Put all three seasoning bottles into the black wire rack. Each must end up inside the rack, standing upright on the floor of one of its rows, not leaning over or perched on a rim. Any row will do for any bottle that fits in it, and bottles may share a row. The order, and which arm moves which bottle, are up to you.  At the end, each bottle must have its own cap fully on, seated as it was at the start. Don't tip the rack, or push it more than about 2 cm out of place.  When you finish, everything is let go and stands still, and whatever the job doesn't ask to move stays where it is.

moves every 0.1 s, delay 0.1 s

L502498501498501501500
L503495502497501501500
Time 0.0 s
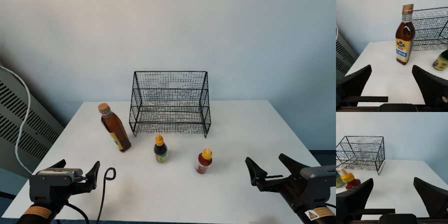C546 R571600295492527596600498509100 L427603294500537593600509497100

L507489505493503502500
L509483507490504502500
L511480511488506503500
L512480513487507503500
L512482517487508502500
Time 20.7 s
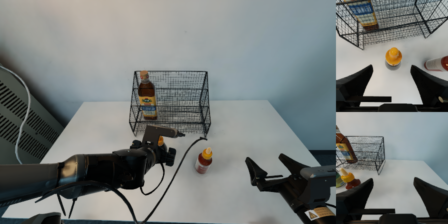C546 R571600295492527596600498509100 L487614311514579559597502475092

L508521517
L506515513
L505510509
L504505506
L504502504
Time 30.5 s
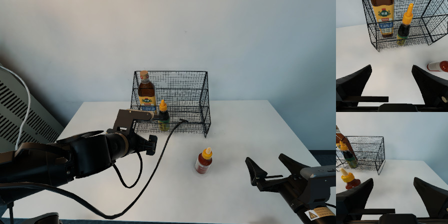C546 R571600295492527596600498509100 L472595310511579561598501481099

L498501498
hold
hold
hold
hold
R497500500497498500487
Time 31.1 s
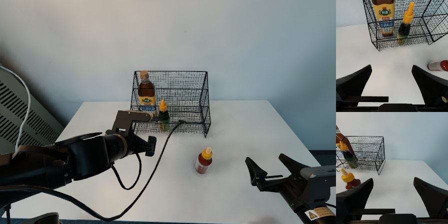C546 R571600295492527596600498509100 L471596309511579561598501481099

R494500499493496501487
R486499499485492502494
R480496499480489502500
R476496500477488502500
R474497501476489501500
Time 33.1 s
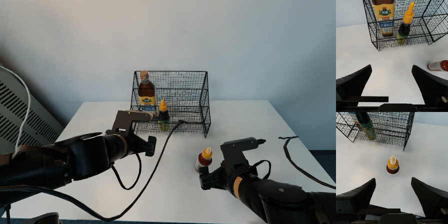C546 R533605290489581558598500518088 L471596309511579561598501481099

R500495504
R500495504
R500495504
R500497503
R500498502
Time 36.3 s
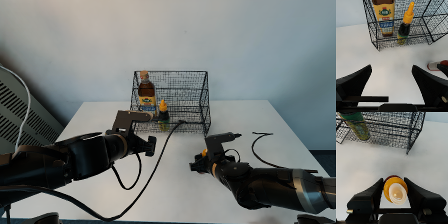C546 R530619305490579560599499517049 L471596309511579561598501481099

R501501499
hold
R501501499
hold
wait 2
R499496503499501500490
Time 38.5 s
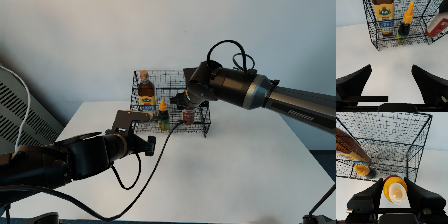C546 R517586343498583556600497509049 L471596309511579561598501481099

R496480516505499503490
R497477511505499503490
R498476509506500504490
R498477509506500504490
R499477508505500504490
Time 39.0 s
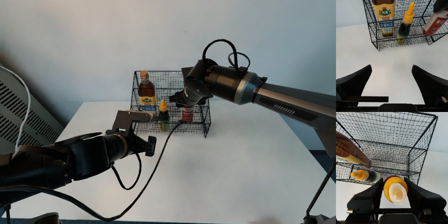C546 R516587346498583555599496510049 L471596309511579561598501481099

R499477508505500504490
R499480507505500503490
R499486504504500502490
R500490502
R500493501
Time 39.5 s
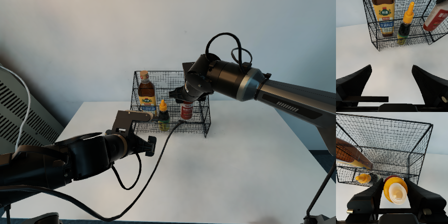C546 R516584347496581558600498509049 L471596309511579561598501481099

R500495501
R499498501
hold
hold
hold
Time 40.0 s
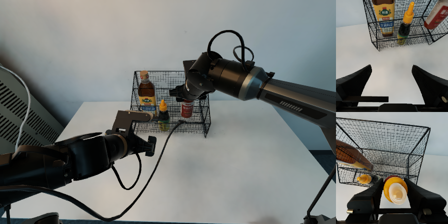C546 R516582348496581559600498509049 L471596309511579561598501481099

R500505502
R500509504
R501516505501499501490
R503523505501500501490
R503527503
R503525501
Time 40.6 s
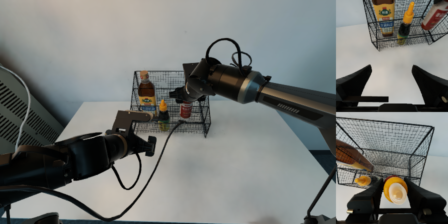C546 R515585349494579561599500511049 L471596309511579561598501481099

R502527500
R502532500
R502540500
R502548500
R502548500
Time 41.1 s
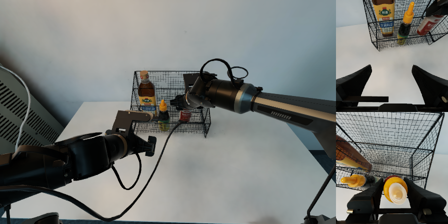C546 R516595350493578562599501511049 L471596309511579561598501481099

R502544500
R503532500
R503523500
R504516499
R504513498
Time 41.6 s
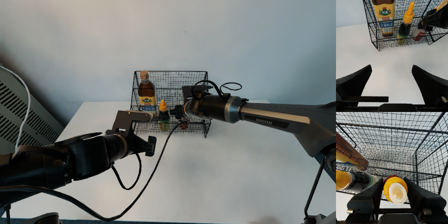C546 R515605350492578562599501511049 L471596309511579561598501481099

R505512498498501498490
R505512498498501498490
R505512497497501498490
R505512497497501498490
R504510498498501498490
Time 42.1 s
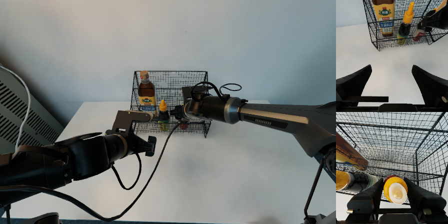C546 R515606350493578563599501511049 L471596309511579561598501481099

R503507498
R502504499
hold
hold
hold
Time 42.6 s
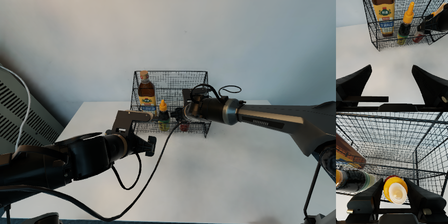C546 R516609349494579561600500510049 L471596309511579561598501481099

R502503499499500499490
R502506498
R502505499498500498525
R501504499499500499525
R501503499499500499521
R501503499
R501503499
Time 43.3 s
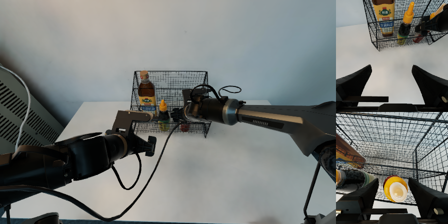C546 R516609349494579561600500510073 L471596309511579561598501481099

R501503499
R501503499
R502499495
R502495491
R502485481
R503475471
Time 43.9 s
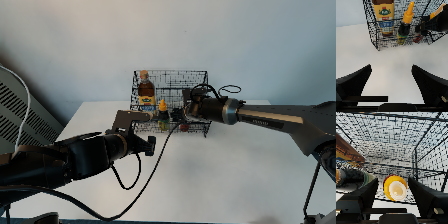C546 R517609349494579561600500510073 L471596309511579561598501481099

R503469463500500500527
R503466460500499500527
R504474467500499500514
R504482475
R503492485
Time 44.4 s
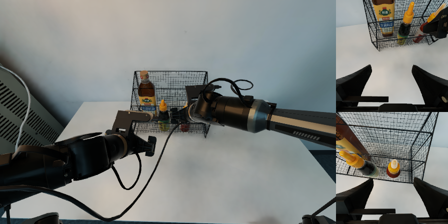C546 R517596337494579562600500510099 L471596309511579561598501481099

R502498491
R501500494
R501500495
R501500495
R501500495
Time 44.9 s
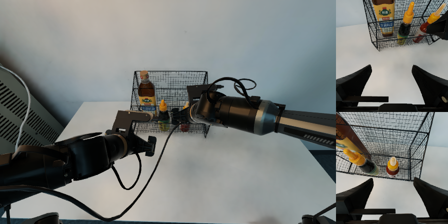C546 R518595335494579561600500510099 L471596309511579561598501481099

R500500496
R500500498
hold
hold
hold
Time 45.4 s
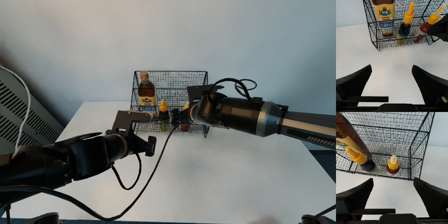C546 R518595334494579561599500510099 L471596309511579561598501481099

hold
hold
hold
hold
hold
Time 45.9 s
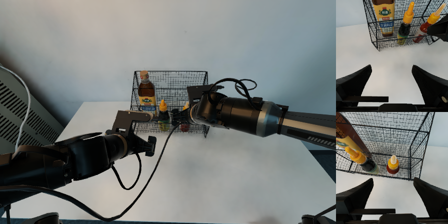C546 R518595334494579561599500510099 L471596309511579561598501481099

hold
hold
hold
hold
hold
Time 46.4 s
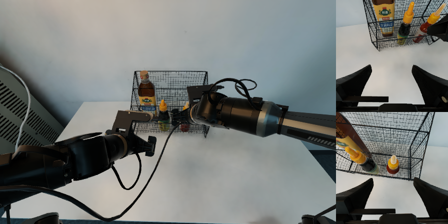C546 R518595334494579561599500510099 L471596309511579561598501481099

done
